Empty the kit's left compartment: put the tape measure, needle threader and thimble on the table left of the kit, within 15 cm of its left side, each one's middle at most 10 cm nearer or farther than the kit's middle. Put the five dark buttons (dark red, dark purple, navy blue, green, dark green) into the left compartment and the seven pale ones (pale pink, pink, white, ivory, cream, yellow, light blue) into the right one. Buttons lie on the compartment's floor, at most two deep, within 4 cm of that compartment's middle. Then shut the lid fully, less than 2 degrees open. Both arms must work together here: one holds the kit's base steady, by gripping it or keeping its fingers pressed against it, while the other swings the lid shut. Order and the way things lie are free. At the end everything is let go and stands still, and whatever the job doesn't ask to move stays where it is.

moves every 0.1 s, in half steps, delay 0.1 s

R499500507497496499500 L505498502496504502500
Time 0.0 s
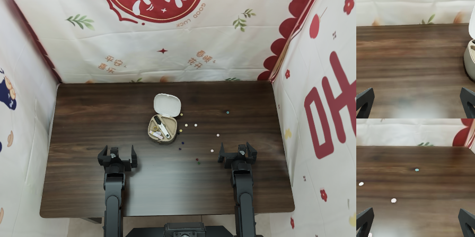C566 R557796355496533594600501504099e574797237 L442798351497534594600503502099e435797232

R497504512493494499500 L511498506494508502500
R496502547482480493490 L528494521484522509500
R498500581473466488491 L544488536474536515500
R510492611468460481469 L558480554471548519495
R508504616460456478474 L561490557466552521495
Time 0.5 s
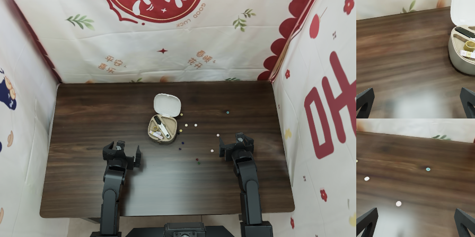C566 R554797367478552582596498527076e582792256 L452797356516552584597508476097e428794244

R506520621458456479460 L561502557463552525465
R511536622456458479474 L560506555460552524468
R514562605456464479477 L560508555460552524460
R516578589458470483492 L555510557459550526470
R517588549467482490500 L547516549462544523479
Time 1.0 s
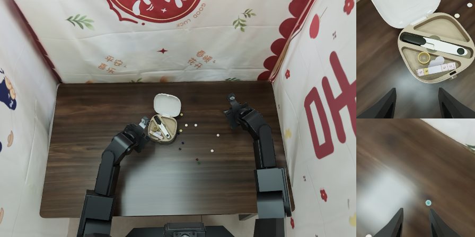C566 R552801395463578550577496564025e592771294 L470797367536582545569509428033e420782276

R516588523475492493500 L546518546465538519494
R507572501483498496500 L539522525474524511500e510438580
R499554492491500499500 L535518516484510504500e504456550
R485530491 L506524499492506506500
R482516493 L496528500
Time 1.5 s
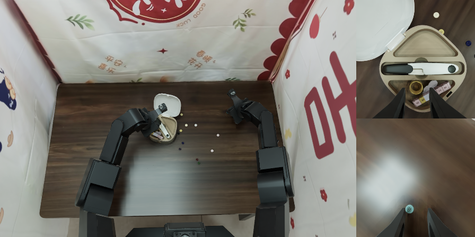C566 R558813399465583542575499566025e591761305 L478798373536590524553501415027e421769296

R481510495 L492524501
R482512493 L491526499e484486504
R482510494 L493526499e481484506
R481508495 L485520500499498507500
R485508496 L487508505
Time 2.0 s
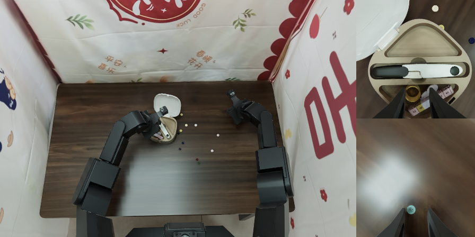C566 R557814399464584541575499566025e591761305 L478803373537590522552500415027e420767297

R492506497 L493504503
L492504501
L492504501
L492504501
L492504501
L493502503
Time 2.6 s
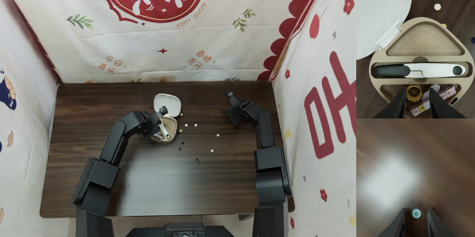C566 R556814399464584541575500567025e590761305 L478804373536591522552500415027e420767297

L494500502
hold
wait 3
R502506499 L496500502
R502514499 L496500500
R502516499 L496506500
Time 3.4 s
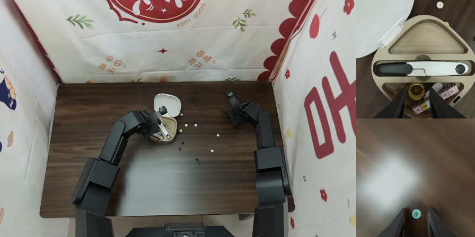C566 R556816399464584541574499567025e590761306 L477804374535591523553501415027e419766297

R499514498 L500510500
R501514497 L502516499e493490505
R498516496 L503518497e492490506
R498518496 L498514496
R498518496 L499508498
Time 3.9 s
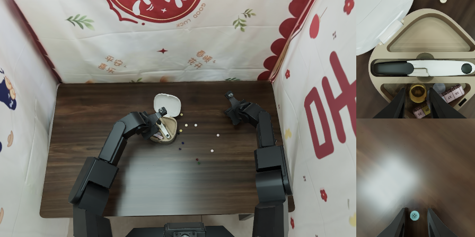C566 R556816399463583542574499567025e590760306 L477807374535591523553501415027e418765298

R498516496497502499493 L501506497497500499493
R498516494495502498493 L501506497497500499493
R497516493496500500488 L502502499497500499489
R499514494497500499492 L504500498499502498492
R501514493497502499492 L506500498499502498494
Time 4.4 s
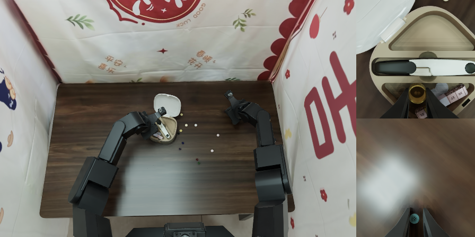C566 R555816400463583542574499568011e589760307 L476807374535591523553501415018e418765298

R504514494 L503502497499500498494
R503512492 L504500498499500498494e495492504
R503512492 L503502497500500500504e495492504
R503512492
R503512492
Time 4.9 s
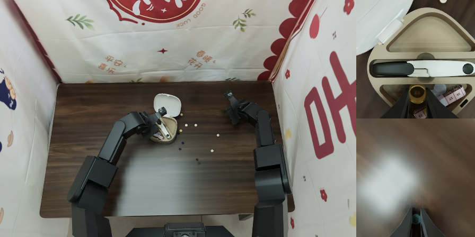C566 R555816400463583542574499567009e589760307 L477807374536591522553500415018e417764298

R503512492
R503512492
R503512492
R503512492
R503512492
R503512492
R503512492
R503512492
R503512492
R503490492 L502486504
R503468492 L501472508
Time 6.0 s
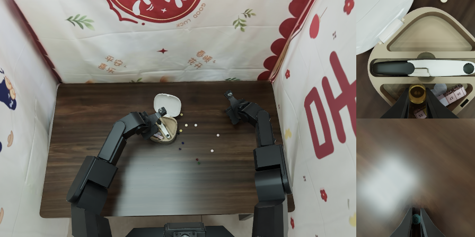C566 R555816400464584541574499567009e589760306 L477807374535591522553500415018e417764298

R492428491 L501462508
R487392495506502504500 L504454509
R448382485513504505500 L497450514
R418398465516506506500 L491448519505498496500e481470512
R372442444515502509500 L445472539503486497500e469464509
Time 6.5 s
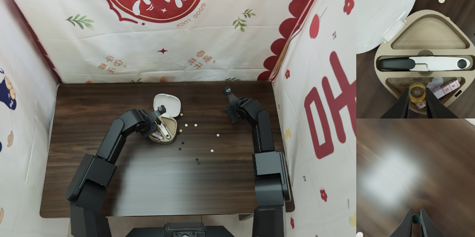C566 R552803394469587539578500562009e587767302 L475802374534592520554498416018e416762299

R345466442513502510500 L404498554505480502500
R346470455511502506500 L387536557500474500500
R354470464509504505500 L384556554496472500500
R352476478509504505500 L419556539496478500500
R344480486507504506500 L454552524498488501500
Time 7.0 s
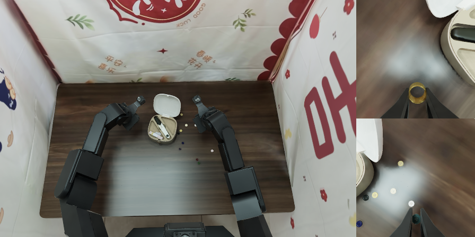C566 R514799383471584546583498556009e567780295 L452808386530591528568501427018e410755301

R360492497504504505500e421490523 L487542510
R377504507502502506500e435478530 L502532506
R435518510 L516510506
R472512516 L525498507
R495510513 L529492507
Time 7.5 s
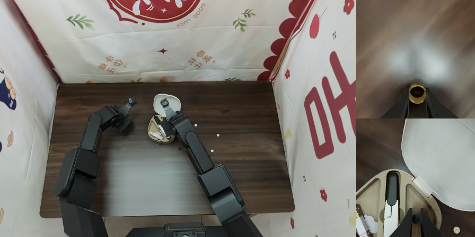C566 R489802381469583547584501554009e551779297 L446815386528592528570501429018e410754301

R499506509 L529492507
R499492509e514490513 L530492509
R499486507e514490513 L523492508
R507482512506500499500 L510496504
R512484512
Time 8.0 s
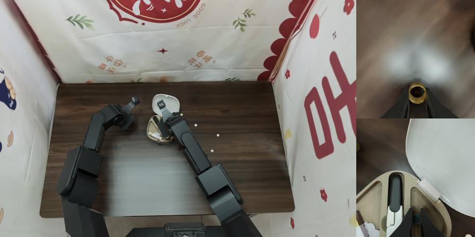C566 R486805381469583547584501554009e550778298 L450814387529591529569500428018e411754302

R511486511
R511486511
R513490510
R511490511
R508490508
R502492504
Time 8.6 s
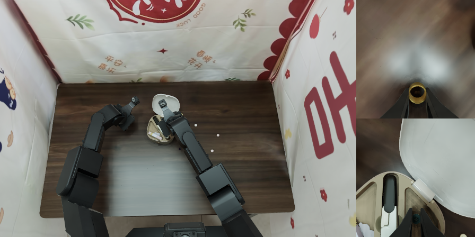C566 R487804382470582548585500553009e551778299 L450814387529591529569500428018e411754302

hold
hold
hold
R497502503 L500506500
R492504508 L502510499
R492508508 L502510499
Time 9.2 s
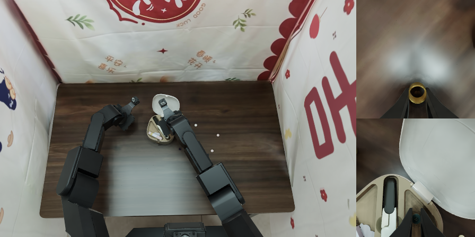C566 R487803383469581550585500553009e551777299 L449815388529591529570500428018e411754302

R490514502e504488514 L504506498
R490516496496500500512e504492509 L502504499499500498518
R499514498499498494512 L502504499500500500518
R504512498498500496508 L501504497500500500512
R503512497 L504502498
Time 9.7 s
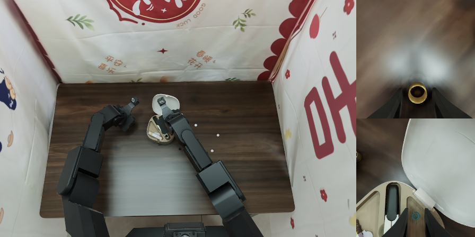C566 R485803384468581549585501553019e551776301 L449816388530591529570500428035e412754303

R503512497
R504510498
R502510499
R502494499 L502486499
R499480498 L502472499
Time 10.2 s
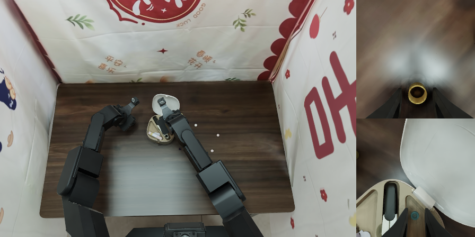C566 R486805383469582548585501553019e552776301 L449816387529591528570500428035e412754303

R506466499 L501460502
R515456500 L495456504
R558466493e561504496 L493442503502502499500
R595480483503500501500e590512481 L487432501503506501500
R638494476 L498432496506526504500
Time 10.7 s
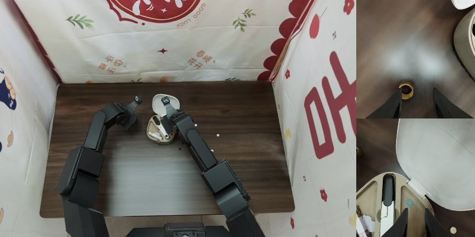C566 R497798383471583548585499553019e561776299 L454808385530592524566498425035e412753303

R638502461499500503500 L511436491505544507500
R640512456497502503506 L523458484503554512500
R646514464500504500506 L534484477501562513500
R630532469 L538500473499564513492
R615550468 L549502473497564514492
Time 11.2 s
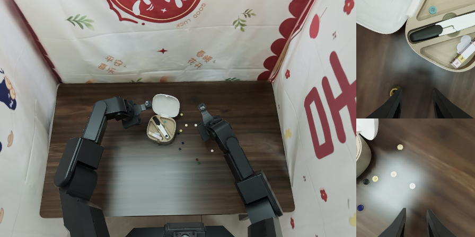C566 R529801376472584547585499553023e585779290 L461799379532594511522504403034e413745309

R571562474 L550496474499564513489
R538562482 L551492476498564512494
R509550490 L547492478498556510500
R502544490494500501500 L549490481499548507500
R496530491 L528492488501534508500e527434528
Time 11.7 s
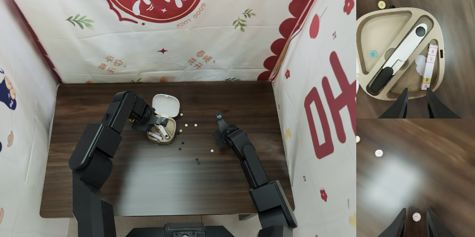C566 R543813373471583548585499553024e595779281 L475802370522597491462500407021e426735319

R495516493 L516490496502520506500e515442520
R493508494 L486500504504508509500
R493506494 L488510497
R495506493 L491516493
R498506494 L490522487e488492498
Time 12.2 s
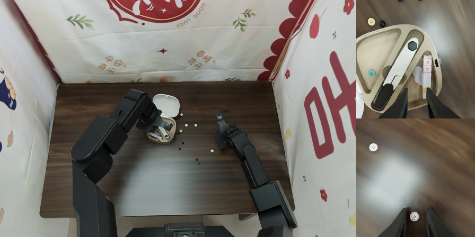C566 R544815372472584547585499553024e595779281 L477801370519598491454500411021e430728322

R498504496 L489524485e489486500
L467516494501502508500
L471496508
L478492509
L482492508
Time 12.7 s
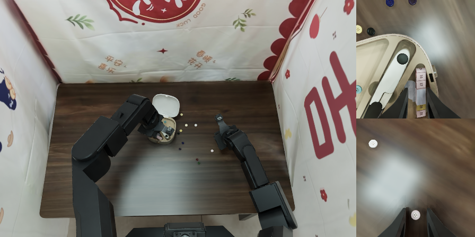C566 R544815372472584546585499553024e595779281 L478806366519597488453499412021e430728322

L481494506
L483494505
L483494505
L483494507
L491494504
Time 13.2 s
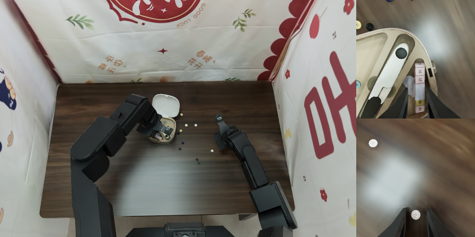C566 R544815372472584546585499553024e595779280 L477805367519598489453499412021e429727322

L496498502
hold
hold
R499504498 L501498502
R499508498 L500494504
R501510497 L499496503
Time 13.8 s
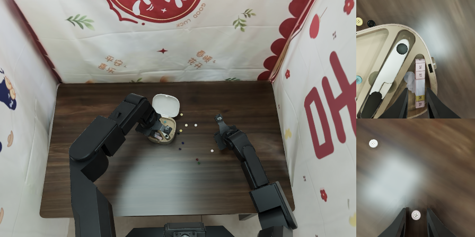C566 R543815371472584547585499553024e595779280 L476805367519598489453499412021e429727322

R502510499 L496502502
R502512499 L497508499e502482506
R502514499 L498510494e504480505
R504514498498502501494 L484508498
R504514498498502501494 L493506499
